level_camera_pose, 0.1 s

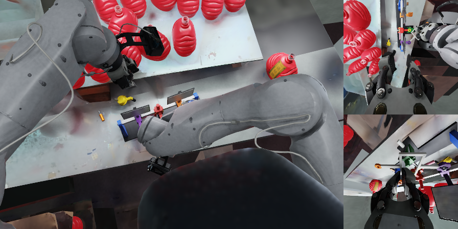R -4 892 230, 9 96 26, -92 -1 38, 4. L -108 652 314, 23 97 6, 35 -3 -94, 26. Camera 1042, 0 95 32, 100 0 0
R499723307509596526408499538004 L473663328523597506535497406026

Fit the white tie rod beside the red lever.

R499723309508596527405499531000 L473663328523597506535497406027
